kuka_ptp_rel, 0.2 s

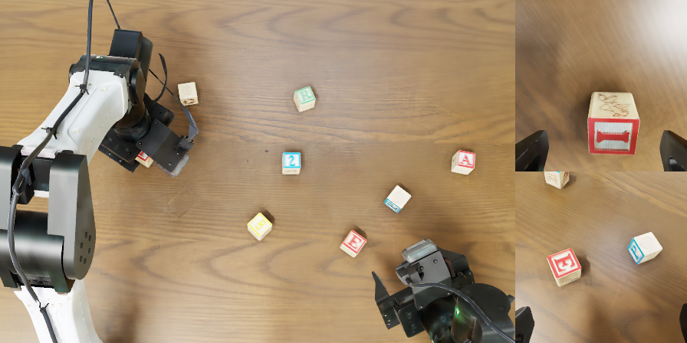R joints 6 2 9 -44 -10 -19, 180 -201 101, 77 25 -59, 42 -89 17, 89. L joints -7 119 85 -54 0 117, 393 211 41, 3 1 -100, -84 54 -2, 69. Camera 37 20 914, 34 0 -94, 0 -100 0

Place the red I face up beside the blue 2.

L: PTP_REL {A1 -0.01, A2 -0.01, A3 0.37, A4 -0.43, A5 0.00, A6 0.01}
L: GRIP(69.3)
